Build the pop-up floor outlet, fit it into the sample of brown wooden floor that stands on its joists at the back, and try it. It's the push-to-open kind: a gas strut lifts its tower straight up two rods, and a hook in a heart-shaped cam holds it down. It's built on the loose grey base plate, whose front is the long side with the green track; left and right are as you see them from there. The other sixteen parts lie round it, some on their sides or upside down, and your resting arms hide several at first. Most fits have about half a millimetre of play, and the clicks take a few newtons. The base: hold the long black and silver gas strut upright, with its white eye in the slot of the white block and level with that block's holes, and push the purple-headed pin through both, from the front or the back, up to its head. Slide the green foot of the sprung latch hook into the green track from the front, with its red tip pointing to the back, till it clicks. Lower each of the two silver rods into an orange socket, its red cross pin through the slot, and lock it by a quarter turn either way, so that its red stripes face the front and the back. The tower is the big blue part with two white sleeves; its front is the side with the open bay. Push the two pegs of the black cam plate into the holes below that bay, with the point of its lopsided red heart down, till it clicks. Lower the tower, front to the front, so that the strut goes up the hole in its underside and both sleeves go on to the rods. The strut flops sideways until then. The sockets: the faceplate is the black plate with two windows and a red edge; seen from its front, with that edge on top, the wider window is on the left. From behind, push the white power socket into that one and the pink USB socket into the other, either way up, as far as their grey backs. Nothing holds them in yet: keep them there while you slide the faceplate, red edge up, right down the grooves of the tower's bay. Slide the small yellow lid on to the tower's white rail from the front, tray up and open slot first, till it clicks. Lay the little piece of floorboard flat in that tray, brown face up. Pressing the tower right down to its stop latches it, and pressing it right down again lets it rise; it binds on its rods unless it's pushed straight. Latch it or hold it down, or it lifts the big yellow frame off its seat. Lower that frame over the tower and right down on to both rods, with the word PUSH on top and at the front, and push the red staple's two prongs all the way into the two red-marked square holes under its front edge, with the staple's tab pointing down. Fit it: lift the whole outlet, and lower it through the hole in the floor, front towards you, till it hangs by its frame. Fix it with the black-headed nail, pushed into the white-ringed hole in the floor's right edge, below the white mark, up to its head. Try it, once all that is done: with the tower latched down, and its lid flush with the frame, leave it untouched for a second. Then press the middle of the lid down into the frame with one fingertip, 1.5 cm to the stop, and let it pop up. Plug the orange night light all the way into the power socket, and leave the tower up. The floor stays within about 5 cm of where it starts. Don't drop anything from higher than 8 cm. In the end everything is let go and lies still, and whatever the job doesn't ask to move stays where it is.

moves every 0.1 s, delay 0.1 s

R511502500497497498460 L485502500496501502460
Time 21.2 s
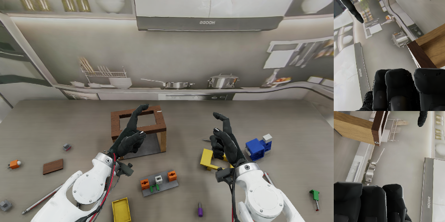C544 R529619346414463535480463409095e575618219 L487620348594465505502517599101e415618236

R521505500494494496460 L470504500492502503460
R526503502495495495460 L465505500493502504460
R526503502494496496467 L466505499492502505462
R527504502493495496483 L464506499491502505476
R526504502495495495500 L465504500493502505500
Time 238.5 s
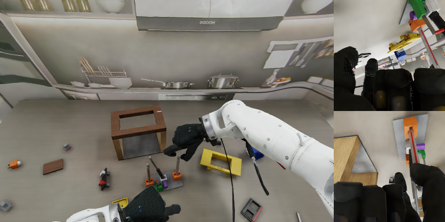C544 R508644340485587453587489452015e583582279 L502660300562577489563458565020e391599250

R500504496
R500508493
R500508493499500500500
R499506494e503493502
R499506495e503490504
R501508494
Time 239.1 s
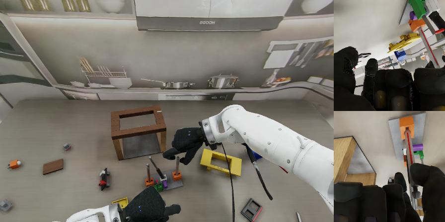C544 R507647338484586452587490452015e584581279 L502660300562577489563458565020e391599250

R500506495
R499505496
R499507496
R499505496e500492504
R499502498e500491505
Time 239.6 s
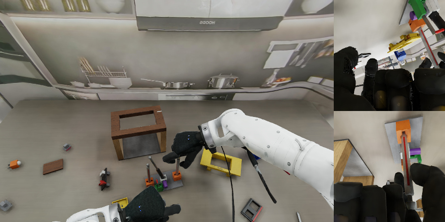C544 R506649336483586452587490451015e584580279 L502660300562577489563458565020e391599250

R502501500
hold
hold
R500501500499500501484
R500501500499500501484
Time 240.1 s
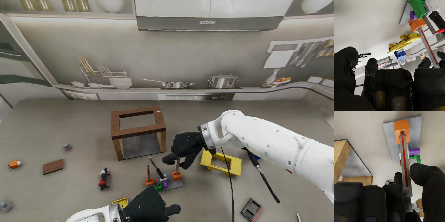C544 R507649336484586452587490452010e584579280 L502660300562577489563458565020e391599250

R500501500500500500492
R500501499500500500492
R500501499500500500492
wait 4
R500501501499508500493
R499502502498516500493
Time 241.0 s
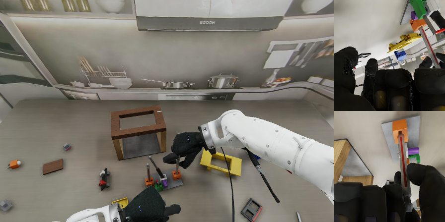C544 R507649336481586452584490448009e586579279 L502660300562577489563458565020e391599250

R499501501499517500493
R499501499500517500493
R500501499500518500493
R500501498499518499493
R499501498499517499493
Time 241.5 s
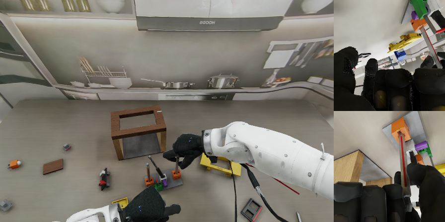C544 R506649338465585461562489422009e593580272 L502660300562577489563458565020e391599250

R500501498500517500493
R500501498500517500493
R500501498499518500493
R500501499499518500493
R500501499499517500493
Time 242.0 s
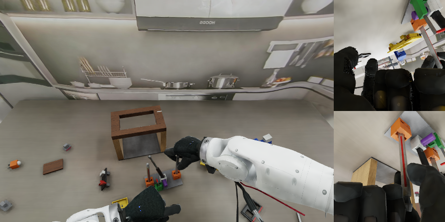C544 R506649338454585476530489405009e597583267 L502660300562577489563458565020e391599250

R500501499499517500493
R500501499499518500493
R499501498499518500493
R498501498499517500493
R498501499499517500493
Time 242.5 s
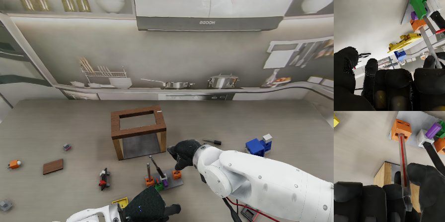C544 R506649339449585491500489401009e596587265 L502660300562577489563458565020e391599250

R498501499499518501493
R498501499499518501493
R498501499499517501493
R498501499499517500493e484519497
R498501499499518500493e480526492
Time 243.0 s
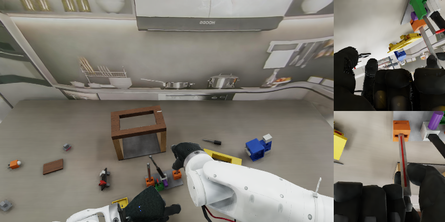C544 R507649339449586508468490406009e589595263 L502660300562577489563458565020e391599250

R498501499499518502493
R498502499499518502493
R500503498498513503493
R500503498497506503493e486515485
Re495505495
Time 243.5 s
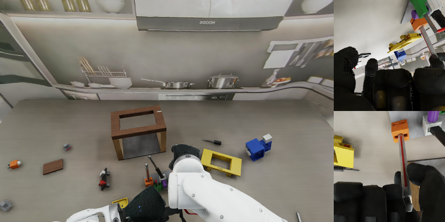C544 R506649339451585519448489415009e577610254 L502660300562577489563458565020e391599250

hold
hold
hold
R500501500499500500515
R500501500500500500515
R500501500500500500510
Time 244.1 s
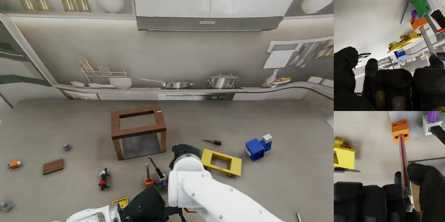C544 R506650339451585518448488416019e576611253 L502660300562577489563458565020e391599250

R499498501
R499498501
R500498501
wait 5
R506490497500500500540 L487490501498496500500
R512480494501500500540 L474481503495492500500
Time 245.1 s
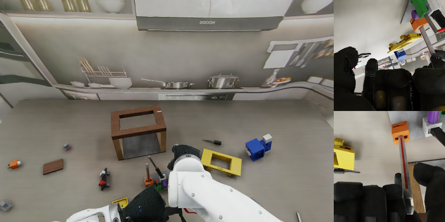C544 R507649338451585518448488416043e578610252 L501658300563577489562459567020e389597249

R522481498501497494523e517494495 L467479504494491500500
R529487502501493489509e517493494 L468479504494491500500
R522495502500496493500 L479487502497494500500
R523500505500495490500 L479489504496493500500
R528503508500492485500e511494497 L473487508493491499500
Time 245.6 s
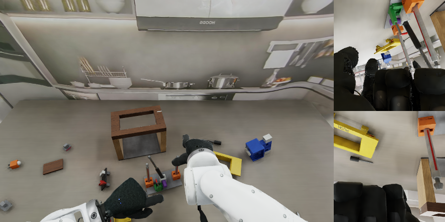C544 R518643339462591515455496411066e586607251 L488650303565576491551466579020e381587244

R535503511501491483500e513493496 L468488513493490499500
R534506509500492485500 L469491515493489499500
R536505510500492484500 L470493515493489499500
R535504511500491483500 L471494515493490499500
R534504511500490483500 L470497515493490499500
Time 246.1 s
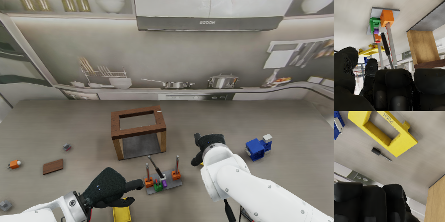C544 R535644345488599512472509404066e593601251 L473645311568573494533476591020e375579241

R534505510500491483500 L470499515493490498500
R535505510501491483500 L471501516492490498500
R535505510500491483500 L470503517492490498500
R536505510500491483500 L470504517492491498500
R535504510500491484500 L470506517492491498500
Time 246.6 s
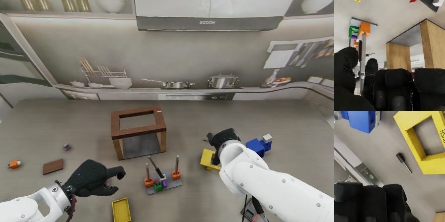C544 R552646351516598514493516401066e600593251 L459646318573568496515490598020e373575239

R535505509500491483500 L470508518493490497500
R535505510500491483500 L471509519493490497500
R535506509500491484500 L472513519493491497500
R536505510500491483500 L474515520493491496500
R533506508500492484500 L480517521493491496500
